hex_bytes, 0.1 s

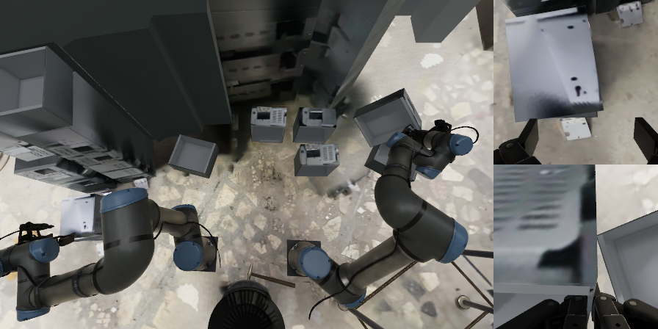R 723 1099 493, -10 84 53, 58 49 -65, 4. L -820 1011 17, -9 94 33, 100 8 4, 87. Camera 1376, -4 95 30, 100 4 0

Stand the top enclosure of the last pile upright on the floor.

81E79486580D86F6CFFF0800800800800800800006
